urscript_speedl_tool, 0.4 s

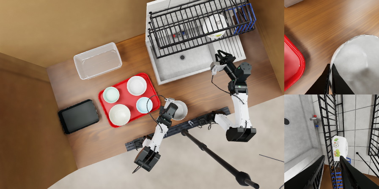R 443 1006 291, -41 33 85, 4 -93 38, 33. L 183 1248 -31, 24 90 35, 96 -16 -25, 6. Camera 1306, -1 100 5, 100 1 0

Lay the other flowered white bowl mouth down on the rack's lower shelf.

speedl(in_tool([0.187, -0.091, -0.002, 0.61, -0.53, 0.88]), a=5) # right
rq_move(165) # right
speedl(in_tool([0.085, -0.002, -0.144, 0.02, -0.02, -0.03]), a=5) # left
rq_move(255) # left
